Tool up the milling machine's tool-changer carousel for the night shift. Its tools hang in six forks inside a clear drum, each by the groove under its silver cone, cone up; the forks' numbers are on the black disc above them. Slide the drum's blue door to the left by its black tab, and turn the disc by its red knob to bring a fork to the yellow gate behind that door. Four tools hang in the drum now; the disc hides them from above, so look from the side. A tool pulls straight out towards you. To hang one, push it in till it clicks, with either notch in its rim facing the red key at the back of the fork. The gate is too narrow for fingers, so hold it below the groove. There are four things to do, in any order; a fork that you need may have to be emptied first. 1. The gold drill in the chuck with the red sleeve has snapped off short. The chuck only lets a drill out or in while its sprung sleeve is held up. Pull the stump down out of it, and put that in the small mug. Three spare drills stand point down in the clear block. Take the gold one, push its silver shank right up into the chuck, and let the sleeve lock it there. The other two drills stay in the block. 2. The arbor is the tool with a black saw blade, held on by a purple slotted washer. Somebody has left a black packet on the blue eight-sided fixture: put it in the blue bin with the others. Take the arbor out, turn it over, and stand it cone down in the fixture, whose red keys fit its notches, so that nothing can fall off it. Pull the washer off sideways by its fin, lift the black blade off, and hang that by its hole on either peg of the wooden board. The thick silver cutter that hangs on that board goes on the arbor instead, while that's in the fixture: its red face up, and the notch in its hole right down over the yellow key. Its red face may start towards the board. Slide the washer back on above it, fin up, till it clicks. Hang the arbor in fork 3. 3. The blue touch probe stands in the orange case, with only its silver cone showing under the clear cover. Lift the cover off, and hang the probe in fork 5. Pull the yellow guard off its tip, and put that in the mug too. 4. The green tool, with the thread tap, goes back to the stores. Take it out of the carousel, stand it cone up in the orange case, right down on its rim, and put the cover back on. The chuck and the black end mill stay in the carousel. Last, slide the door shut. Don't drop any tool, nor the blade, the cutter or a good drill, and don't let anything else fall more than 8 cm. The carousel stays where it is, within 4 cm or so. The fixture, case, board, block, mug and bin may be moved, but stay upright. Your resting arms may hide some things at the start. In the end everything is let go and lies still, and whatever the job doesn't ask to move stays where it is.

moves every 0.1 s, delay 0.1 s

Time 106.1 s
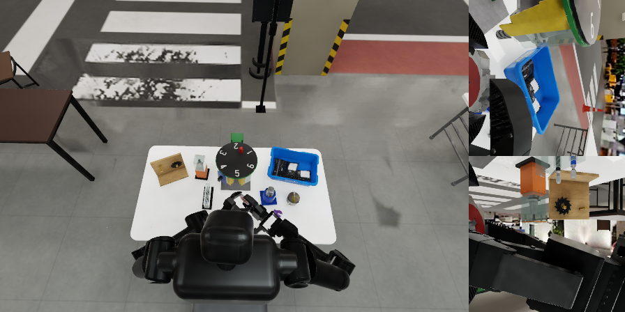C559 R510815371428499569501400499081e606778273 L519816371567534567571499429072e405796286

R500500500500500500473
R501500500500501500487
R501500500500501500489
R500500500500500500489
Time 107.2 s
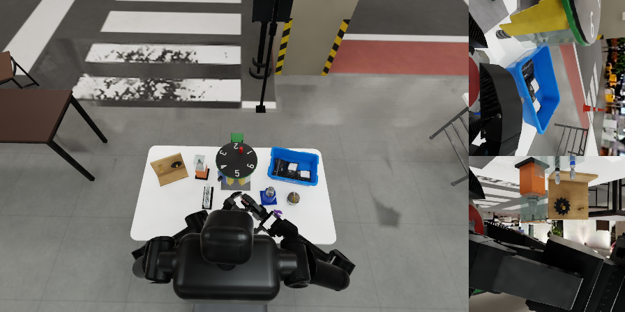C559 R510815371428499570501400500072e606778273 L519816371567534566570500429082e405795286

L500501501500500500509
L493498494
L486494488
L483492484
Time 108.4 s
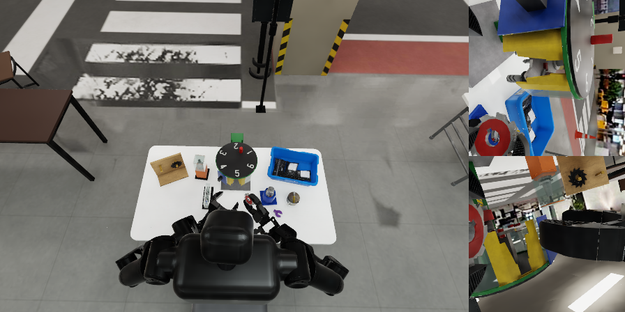C559 R519818374446483583536407504072e599784268 L495814375554529579582500443092e393789276

R515507503496510516490 L472507523502492500500
R515507502497509517490 L473507523501493500500
R516507502497509517490 L473507524501493499500
R516507503496510516490 L473507525501493499500e505503496
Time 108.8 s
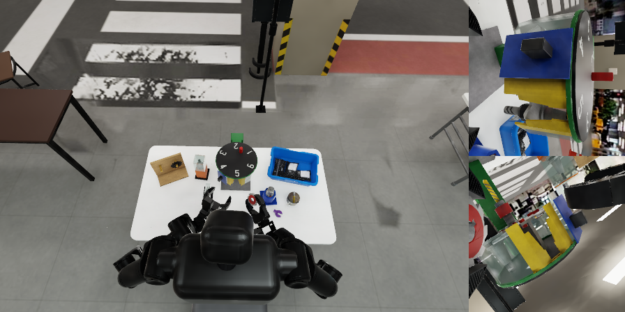C559 R526821375466476591561421502072e592789265 L483816385545526585588501453092e392788275

R516506503496510516490 L474507524501493500500e506504496
R516506502497509517490 L474505525502493500500
R516507502497509516490 L475505525502493499500
R516507502496509516490 L475505526502493499500
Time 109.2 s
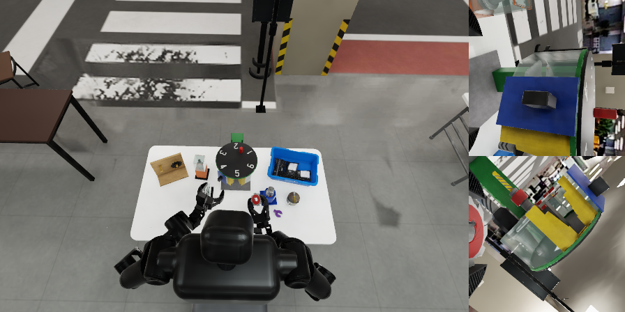C559 R532823376483475595576435497072e586792263 L474819393538524590592501461092e394789275

R516506502496509517490 L475505526501493499500
R516506502497510517490e481507493 L475505526501493499500
R516506502497510516490e480507493 L475504526502493499500
R516507502497510516490 L475504526502493499500
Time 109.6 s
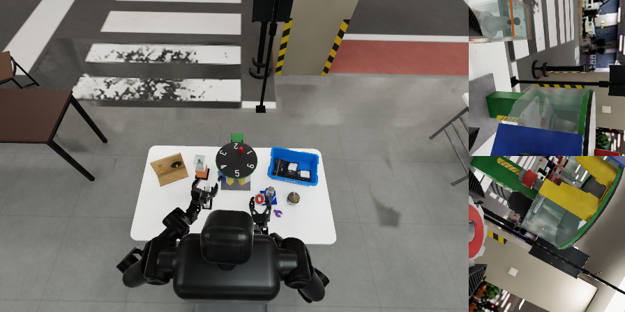C559 R538825378502479598589455489072e580794261 L463821403529522593595500470092e396791277

R517506502497510516490 L475504527502492499500
R516506502497509517490 L476504527502492499500
R515505502497508515490 L478503524501493499500
R509503501498505509490 L485501516501495499500
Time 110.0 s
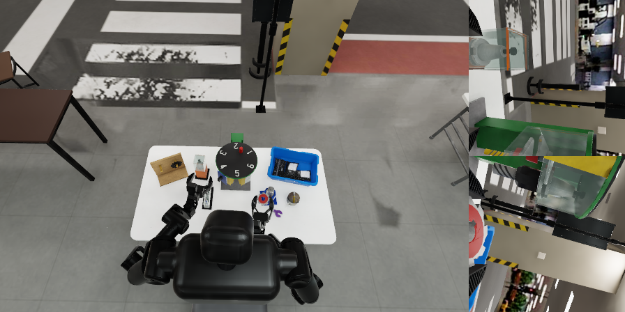C559 R544828379519487597595476479072e574796260 L454823413519520596598500480092e400793280

R507501501499505508490 L487500513501496499500
R508502501499505509490 L488502512501496500500
R507501500499504508490 L488500512501496500500
R506501500499503506490e503500502 L491500510501497499500
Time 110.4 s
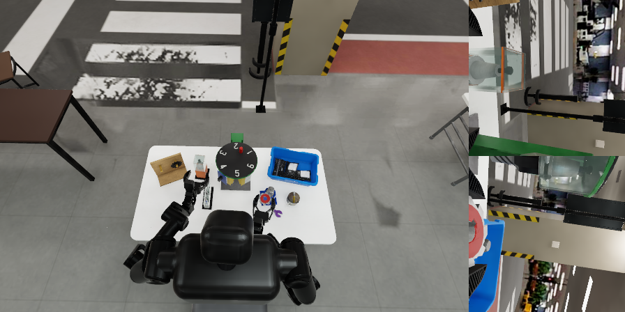C559 R547830379526492596595486473072e571797259 L449823417514518597599500486092e401794283

R505500500499503505490e505500504 L492500508501497499500
L495500505
R502500501500502503490 L499499502
R505502501499503506490
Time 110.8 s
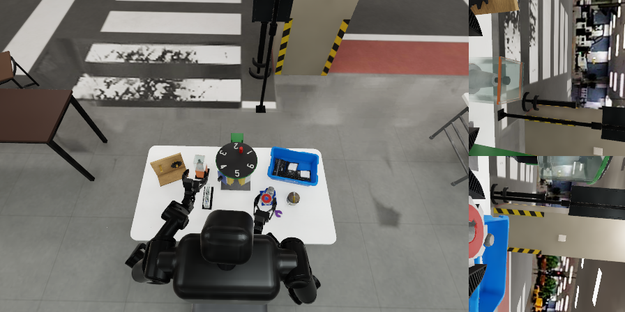C559 R549830379530495595595491470072e572797260 L447823419512517598599499488092e402794283

R507502501499504508490
R508501501499504508490
R506501501499503506490e503500504
R503499500e505500504
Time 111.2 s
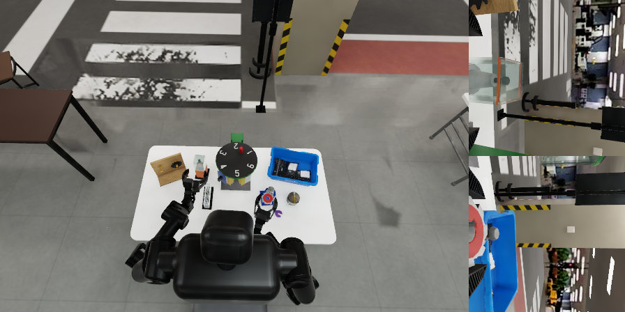C559 R552831380536501593593501464072e571797260 L447823419512517598599499488092e403794284

R499498500
R499499500
hold
hold
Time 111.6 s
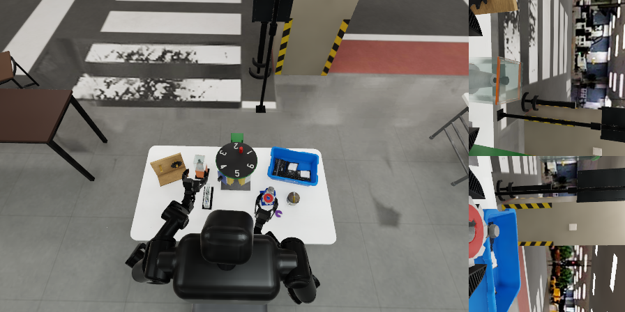C559 R551831380535501593593501465072e570798261 L447823419512517598599499488092e403795285

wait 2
R504491507500506499490 L501502510
R508483515500512499490 L502503520
R511485524501515501490 L503504524
R515494526501516501490 L504504524
R516499527500516500490e486506541 L504504524
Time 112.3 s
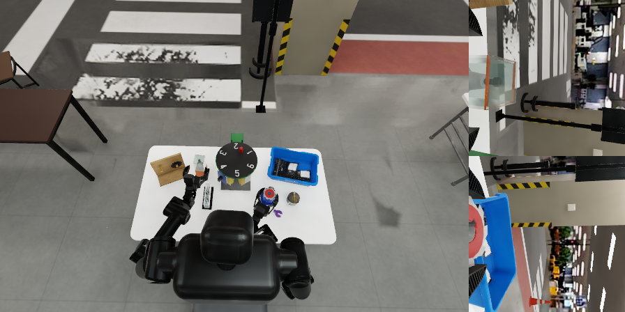C559 R556827389556501583583501444072e564800270 L448825429512517598599499488092e408796292

R515499527500516499490e490503546 L504503524
R506499519500508499490 L503503520
R499503507 L503503516
R500506500 L502502510
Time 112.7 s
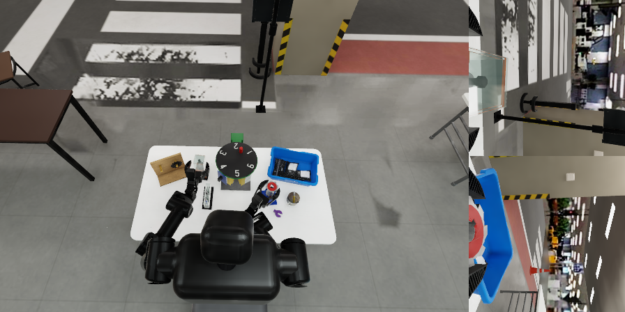C559 R559827394565501576576500435072e561801280 L448826436512517598599499488092e411796297

R499505500e507499507 L501501506
R499508501e507498510 L501500502500501501463
R499509502 L501500501500501501463
R499512500 L501501500500500500467
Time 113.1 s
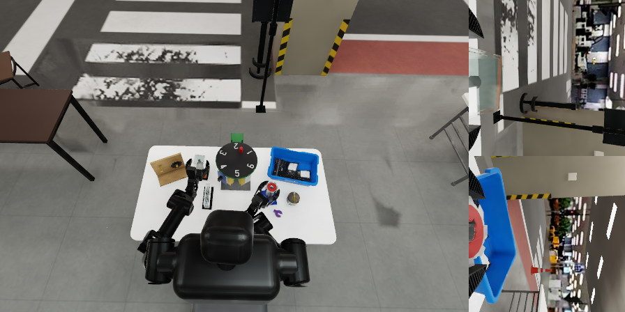C559 R559830395564501576576500436072e561801282 L449826438512517598599499488074e412796299

R499512500 L500501500500500500481
R499512500 L500501499500500500494
R499512500 L500501499500500500494
R499507501e503499508 L500492499500500500494
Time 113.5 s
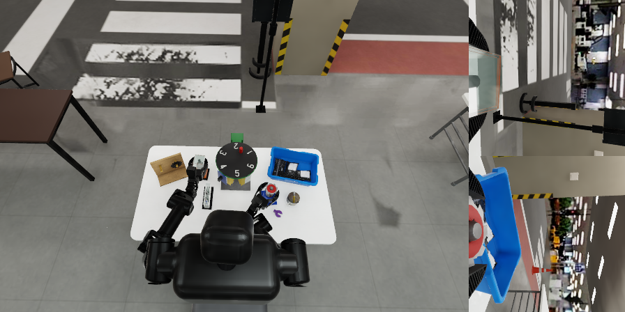C559 R559835394565501576576500435072e560801284 L449826438512517598599499488062e412795299

R499503501e506498507 L500483499500500500504
L500469500
L500460501
L499456502
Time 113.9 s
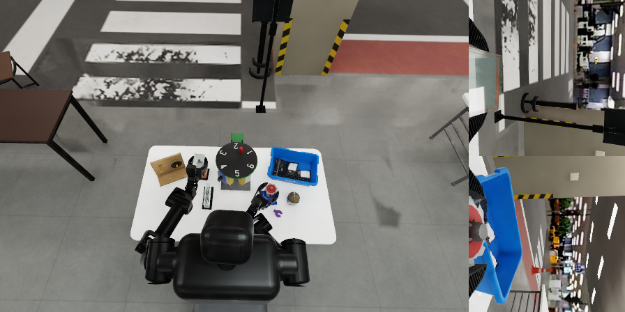C559 R559835395565501576576500435072e561800286 L449818437512519598599499488062e409795299

L499472502
L500470502
L499466500
L499454502e495497503
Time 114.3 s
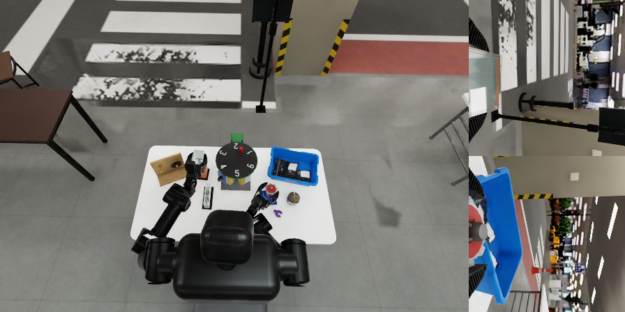C559 R559835395565501576576500435072e561800286 L449807437512519597599499488062e406793298

L496463491e494499493
Re505499503 L494474479502498499500
Re505499503 L490492472
L489501471500498500500
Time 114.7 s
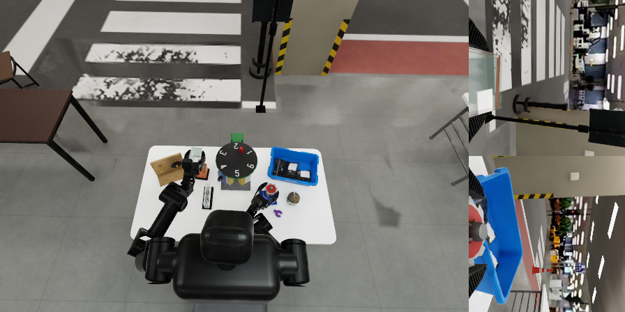C559 R559835395564501576576500436072e561800286 L447797430511517598599499489062e402793294

L485511475
L487517479501498500500
L486523483
L488527485500498500500
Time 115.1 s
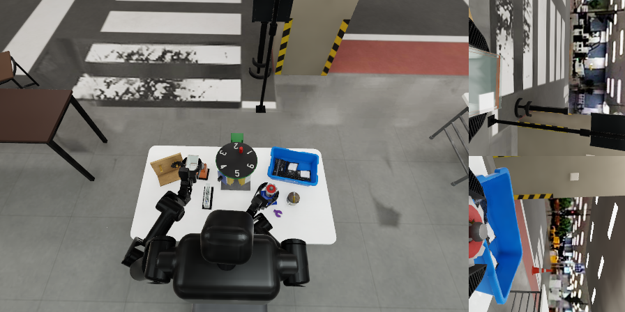C559 R559835395565501576576500435072e562800287 L442805421507517598600499492062e399793284

L487529488
L489529490
L490530492500498499500
L490531493
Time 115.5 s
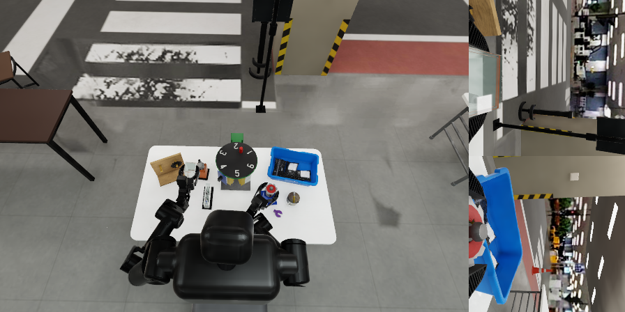C559 R559835395565501576576500435072e562800287 L437816417506517598600499494062e400793279

L491531493
L491531494500499500500
L492531496500498500500
L493532496
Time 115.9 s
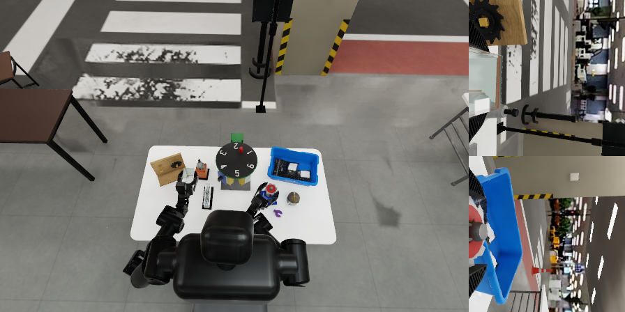C559 R559835395564501576576500436072e562800287 L434831414504518598600499496062e404795277

L494531497500498500500
L494527499
L497517500
L498513501e513505502
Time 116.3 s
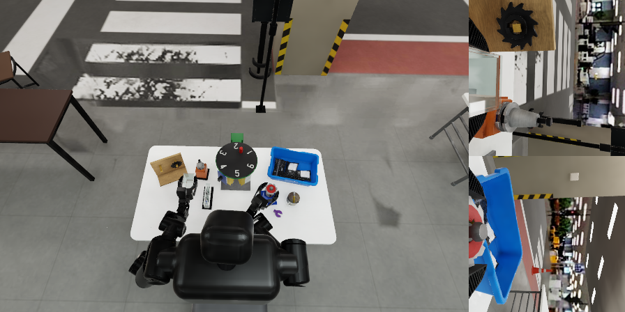C559 R559835395564501576576500436072e562800287 L432841413503518598600499497062e409797278

L499511502501499500500e514506503
L498512501
L498508502501498500500
L499505502
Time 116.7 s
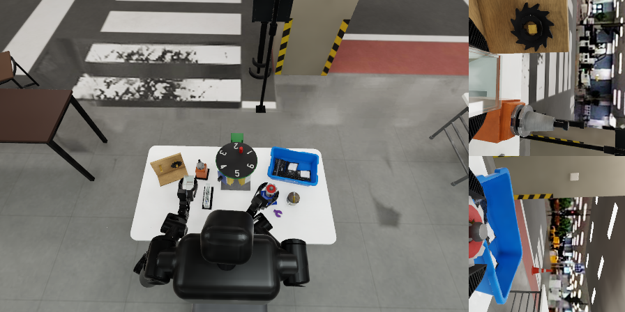C559 R559835395564501576576500436072e562800287 L432846413501518598600500499062e412799279

L500504501
L500503502
L501502502
L501501502
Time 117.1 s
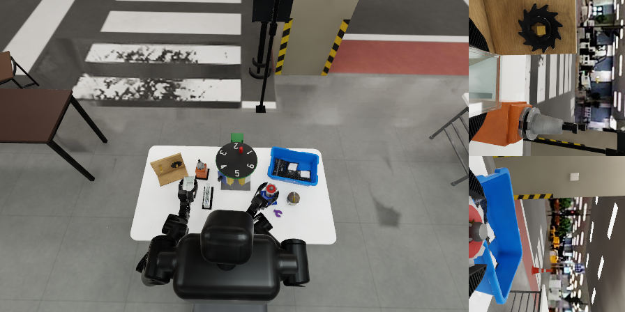C559 R559835395564501576576500436072e562800287 L432849413501518598600500499062e414799280

L500503501
L500503501
L501502501
L501502500
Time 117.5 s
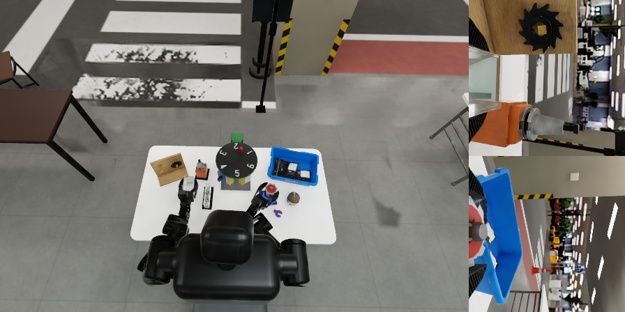C559 R559835395564501576576500436072e562800287 L431849414501517599600499499062e415800281

hold
hold
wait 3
R500500499500500500521 L501501499500500500527
R500500500500500500521 L500501499500500500527
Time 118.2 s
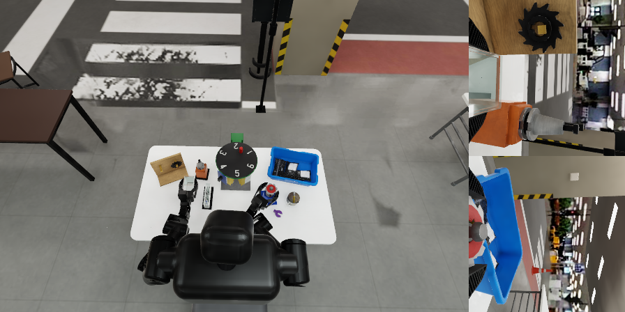C559 R559836394564501577577500436078e562800287 L432850414501517598600499499072e415800281

R501499500501500500518 L499499500500500500522
R502498500501500500508 L499498501500500500510
R496497494 L498493489
R490495488 L497488476
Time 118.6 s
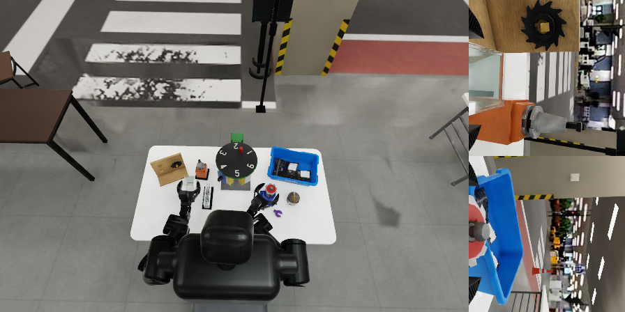C559 R559835394564501577577500436092e562800286 L432849412501517598600499499088e414799278

R486496485 L498488469
R487496485 L499488468
R485501479497498502460 L501478476497508501480
R482505473493496505460 L502469484494515502480
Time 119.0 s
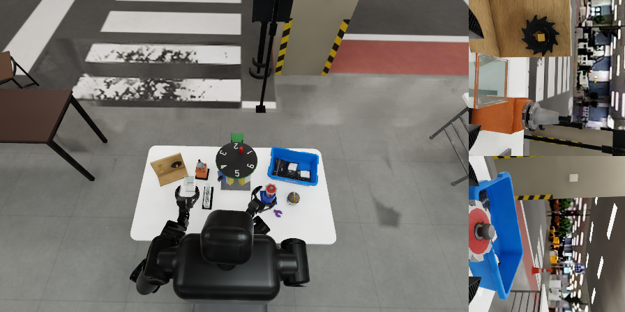C559 R553834387564502577577500436088e562801281 L433844400505521598600499495086e406795269

R488504481495497504460 L499473495498510502483
R494508482495497504473e501500477 L504484510497511502492
R497516477493497505488e503498471 L507491521494516502500
R504524472492497506495 L504483534496517503500
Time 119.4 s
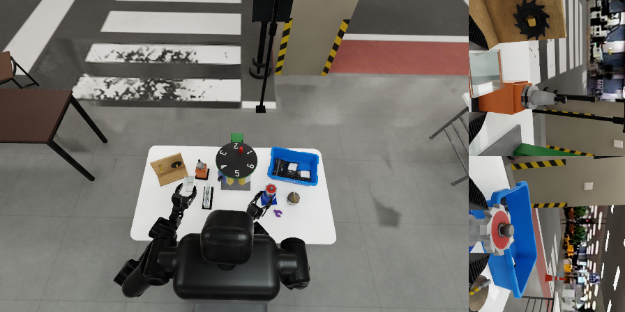C559 R549840377558516580581499441045e566800271 L434836404527529592596501472069e394788273

R510525477493497506500 L506487537495516503500
R516525478493497505500 L510492537494516503500
R515524479493497505500 L511492537495516503500
R510514487496498503500 L506494523498509502500
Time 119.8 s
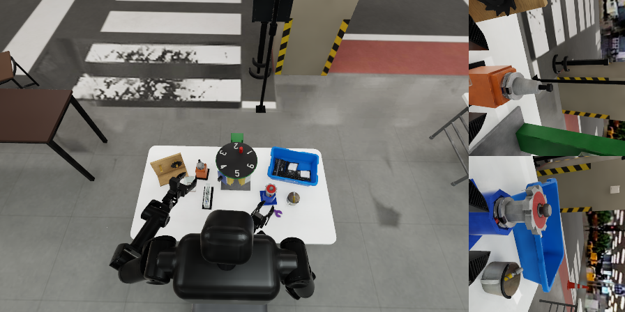C559 R553850369553528580584499445044e571798264 L438834416545537582588500452069e390786285

R508511488497498503500 L506494519498508502500
R508512487496498504500 L512498516495511502500
R510514484495498503500 L510493521497510502500
R506507492498499502500 L505494514499506501500
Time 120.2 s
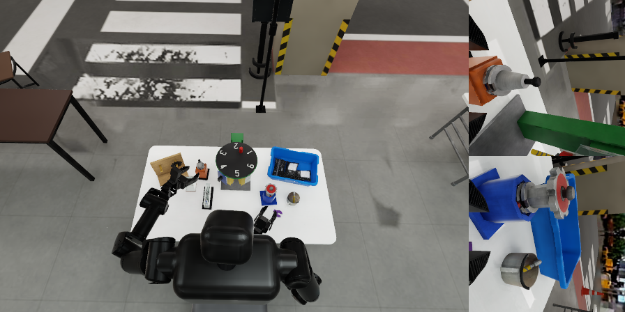C559 R556855364548535580586500448044e576796260 L442833424555541573580500440069e390784296

R505505493498499501500 L502498505
R505506493497499502500
R505506492497499502500
R504504493
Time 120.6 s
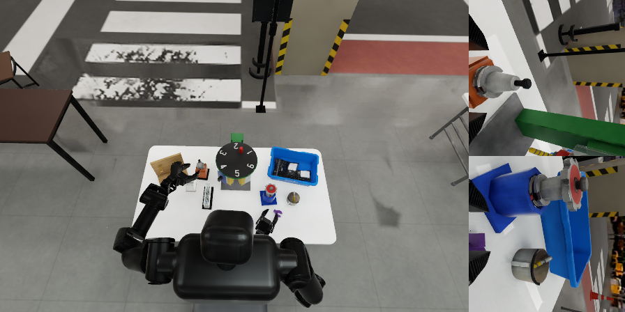C559 R558857361546539579586500450044e578794258 L442832424555542572579500439069e390783299

R504504494499499501500
R504505494498499501500
R504504495498499501500
R503503495498500502500
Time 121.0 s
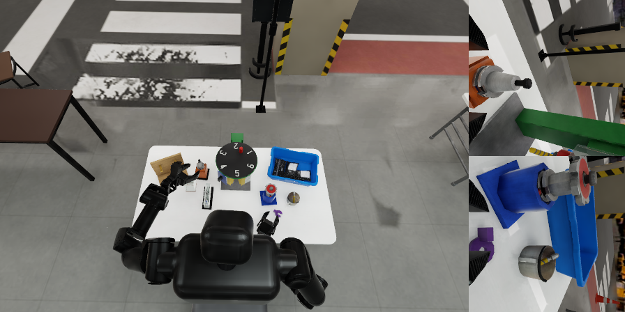C559 R558859359544542579587500451044e580793256 L442833424555542572579500439069e390783299

R503502497e499499494
hold
hold
R501498501
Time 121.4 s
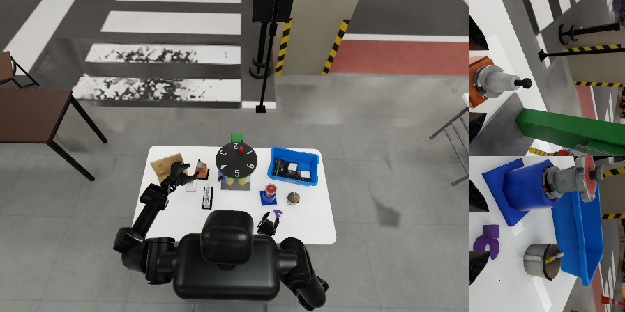C559 R559860358544544578587500451044e580793255 L442832424555542572579500439069e390783299

R501498501
hold
hold
hold
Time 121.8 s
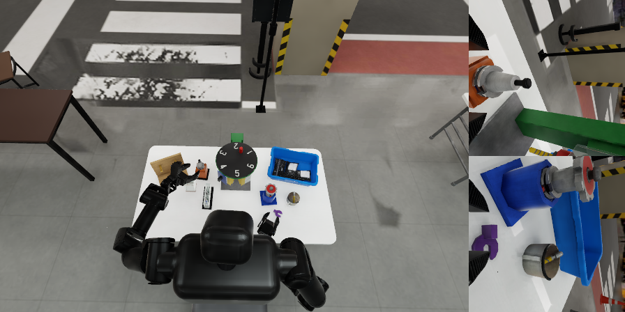C559 R559860358544543579587501451044e580793256 L442832424555542572579500439069e392784300

hold
R505505508 L507505508
R510509516500499500500 L514510516
R513510521 L518511519
R513510521 L515511520
R510509517 L512509516
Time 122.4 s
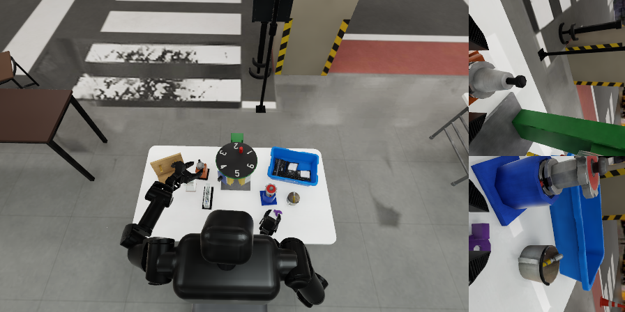C559 R564864366543543579588500452044e579794259 L449837432556542572579500439069e398786306

R507507514 L509507512
R504504509 L505504508
R503502506 L503502505
R501502503500500500464 L501501502500499500467
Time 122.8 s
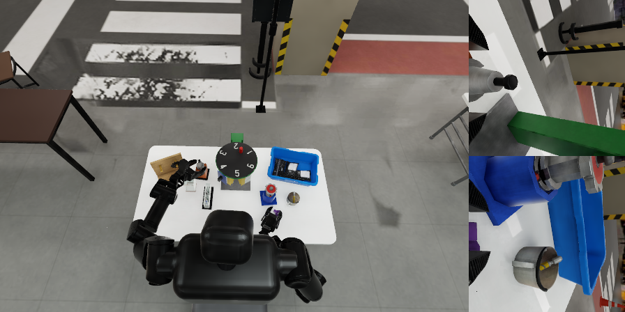C559 R565866369544543579588500452040e578795262 L451839435555542572579500439066e401786309

R500501501500500500464 L500500501500499500467
R499500501500500500473 L500500500500500500473
R499500501500500500489 L500501499500500500488
R499500501500500500489 L500501499500500500488
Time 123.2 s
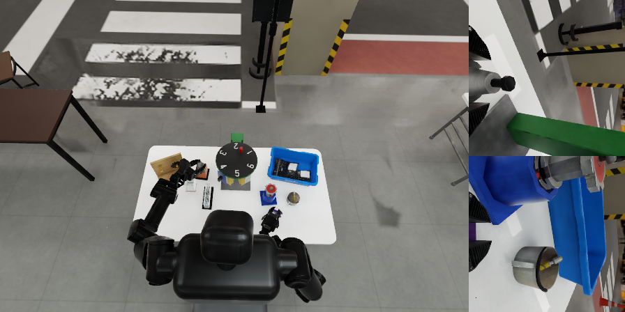C559 R565866369544543579587500451020e580795262 L451839435555542572580500440048e401786310

R499500500500500500489 L500501500500500500488
R500485500 L500493500
R500470500 L500486500
R499467501 L500482500
R499482500e505496493 L500471502
R500495500e499499494 L499463502
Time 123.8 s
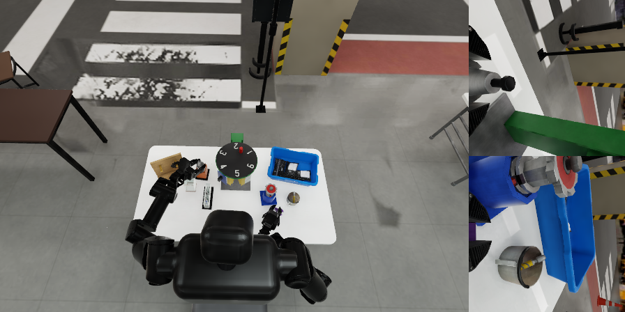C559 R565855369544543579588500452020e583793261 L451834434555543572580499440048e399785309

L500459502
L500471502
L500475502
L499477502
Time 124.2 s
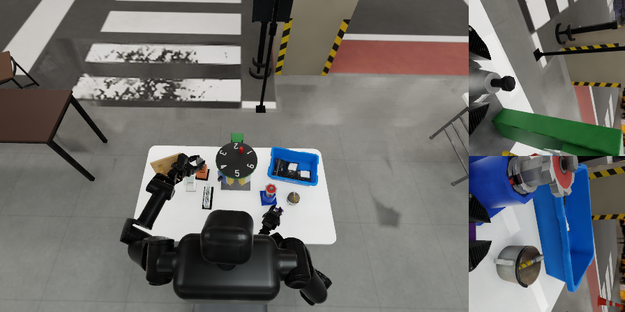C559 R565856369544543579587500451020e583793260 L451822434555543572580499439048e395782308

L498475504
L499479503
L499483503
L499485502
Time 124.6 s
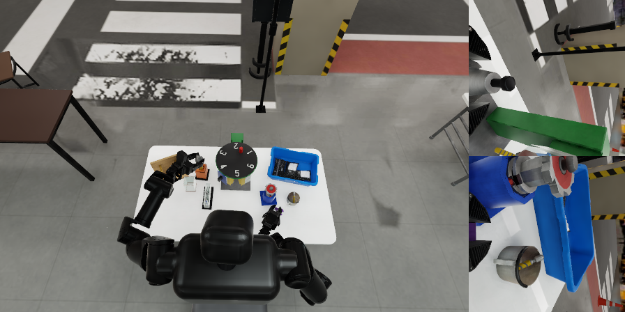C559 R565856369544543579587500451020e583793260 L451817434555543572579499439048e393781308

L499487502
L499487502
L499487503
L498486503
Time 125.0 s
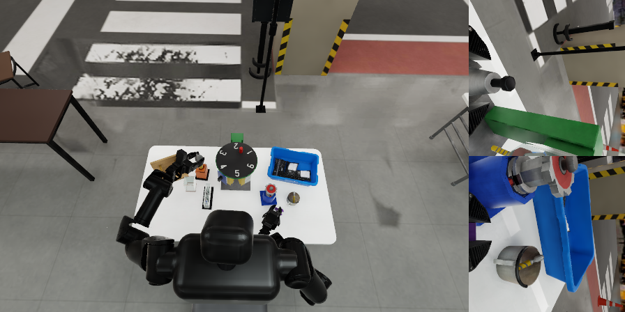C559 R565856369544543579587500451020e583793260 L451814434555543572579499439048e393780309

L499489503
L499493502
L499495502
L499495502
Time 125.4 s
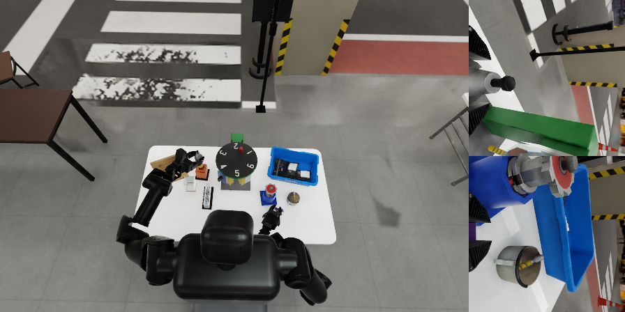C559 R565856369544543579587500451020e583793260 L451812434555543572580500439048e392780309

L499496502
L499496502
L499496501
L499497501
L500498501
hold
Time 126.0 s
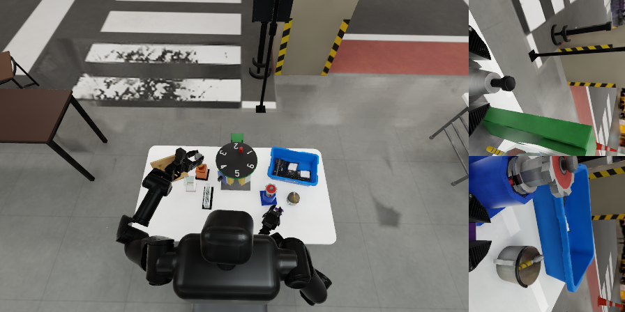C559 R565856369544543579587500451020e583792260 L451811435555542572580500440048e392780309

hold
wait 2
R490490502500492501490
R481480505500485501490
R477477504500482501490
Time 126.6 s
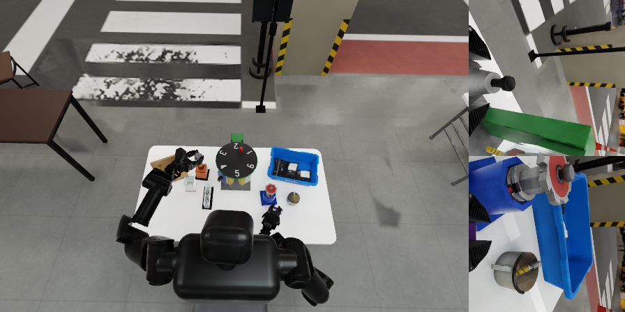C559 R561850371532543584593501464020e589789260 L451811435555542572580500440048e392780309

R473479503500482502490
R472481500500482501490
R471481500500482501490
R471483500500482501490
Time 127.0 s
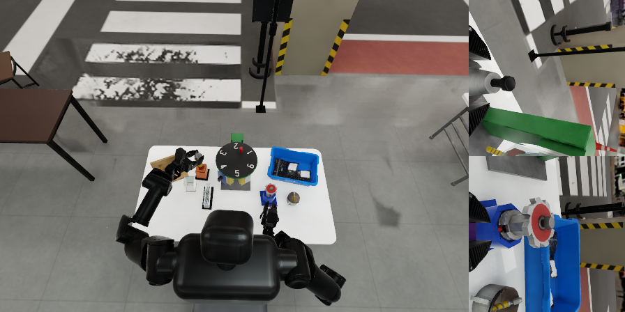C559 R551843371511544589599502486020e598783261 L451811435555542572580500440048e392780309

R471483502500482501490
R473482506500482501490
R475481509500482501490e515488510
R480479514500482501490e515487513
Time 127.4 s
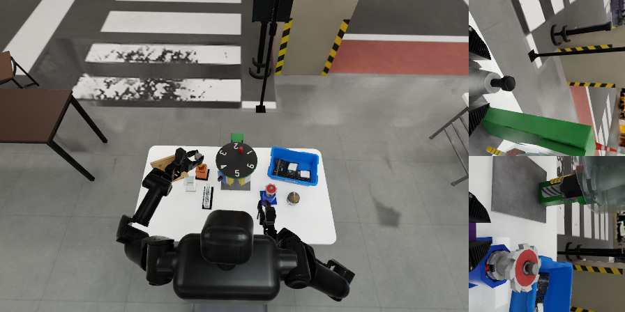C559 R539837373486544589599504514020e605777265 L451811435555542572580500440048e392780309

R485478518500483501490
R491475525501483501490
R492474528501483501490
R499483520502491500490
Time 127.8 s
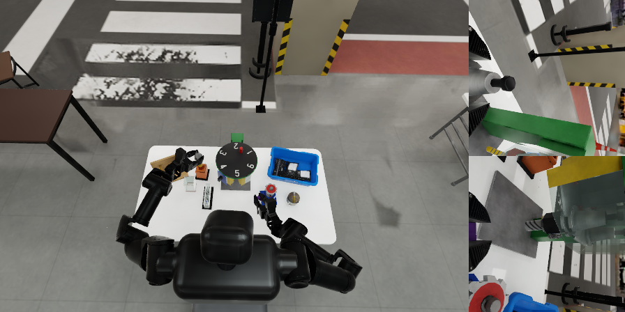C559 R533827382462543582592506540020e611772272 L451811435555542572580500440048e392780309

R502493509
hold
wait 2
R507503503
R515505506
